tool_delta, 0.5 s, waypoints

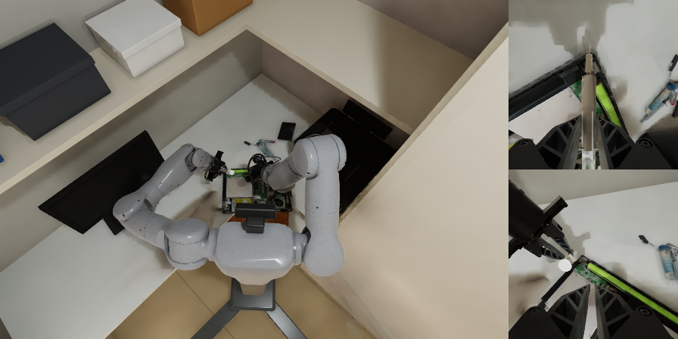R -14 1118 592, -48 71 52, 79 9 60, 4. L -126 1219 633, 45 88 17, 36 -35 87, 13. Camera 1317, 0 88 47, 100 0 0

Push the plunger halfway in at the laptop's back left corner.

R479474549501499500499 L476506511497495498487
